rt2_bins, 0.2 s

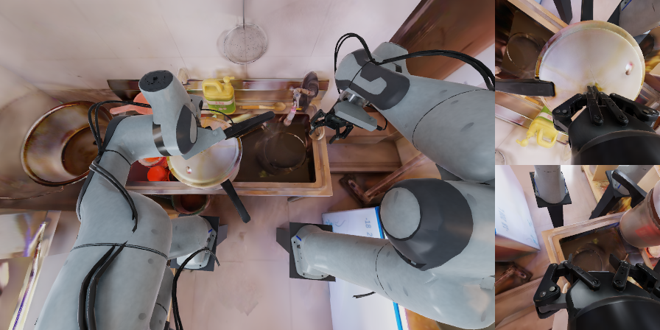R 415 -243 235, -43 30 -85, 29 94 19, 87. L 333 227 274, -2 -1 -100, -58 81 0, 9. Camera 83 20 911, 28 4 -96, 7 -100 -2

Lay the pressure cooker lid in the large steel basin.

0 128 128 128 128 128 128 0 128 128 127 128 128 128 254
